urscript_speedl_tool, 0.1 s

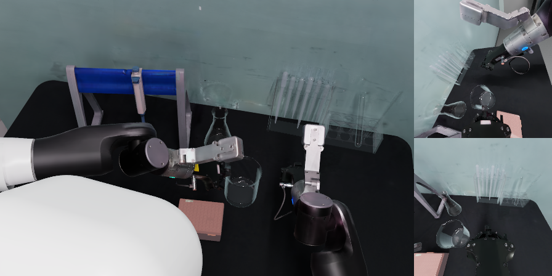R 220 820 548, 10 56 83, 99 0 -12, 0. L 46 812 526, 66 68 31, 9 34 -94, 0. Camera 983, 0 79 61, 100 0 0

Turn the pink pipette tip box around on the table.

speedl(in_tool([-0.107, -0.169, -0.106, 0.09, -0.10, 0.08]), a=5) # right
rq_move(255) # right
speedl(in_tool([-0.054, -0.014, -0.052, -0.25, 0.33, 0.89]), a=5) # left
rq_move(255) # left
